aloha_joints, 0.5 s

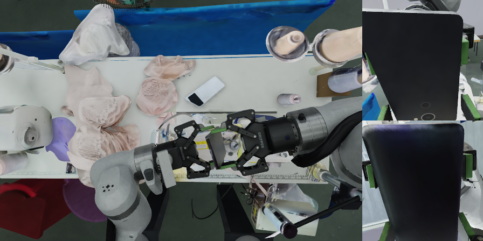R joints -1 15 -10 -107 74 71 54, 527 -69 423, -25 96 -10, -97 -25 -2, 78. L joints 29 5 -42 -135 -110 110 144, 530 -84 355, 26 -97 0, -97 -26 0, 88. Camera 621 -20 909, -6 6 -100, -1 -100 -6
[0.511, 0.082, -0.739, -2.349, -1.914, 1.926, 2.509, 1.00, -0.015, 0.262, -0.174, -1.861, 1.283, 1.242, 0.949, 0.90]

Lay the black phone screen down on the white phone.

[0.515, 0.082, -0.744, -2.349, -1.916, 1.928, 2.500, 0.50, -0.015, 0.262, -0.174, -1.861, 1.283, 1.242, 0.949, 0.43]
